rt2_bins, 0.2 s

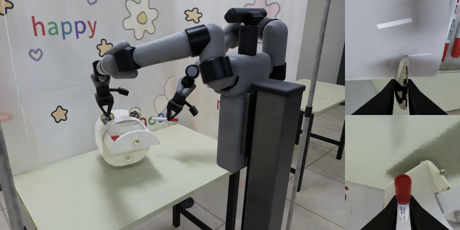R 406 -12 208, 29 30 -91, -57 82 8, 14. L 531 253 257, -1 -8 -100, -95 30 -1, 16. Camera -587 808 694, 72 -61 -34, -64 -76 0

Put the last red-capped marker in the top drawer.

0 120 148 139 130 129 143 255 128 128 128 128 128 128 245
